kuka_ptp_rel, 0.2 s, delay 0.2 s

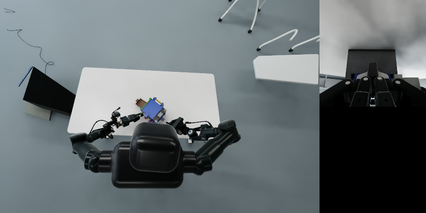R joints 56 -41 -26 108 -113 -8 -23, 275 -113 68, 42 57 -71, -80 60 0, 3. L joints -23 27 -14 -66 79 8 -37, 336 95 79, 48 -83 -30, -39 -51 77, 31. Camera 10 -45 1283, 31 0 -95, 2 -100 1

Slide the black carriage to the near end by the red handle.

R: GRIP(3.1)
L: PTP_REL {A1 0.03, A2 -0.01, A3 -0.05, A4 0.02, A5 0.00, A6 -0.04, A7 -0.04}
L: GRIP(3.3)
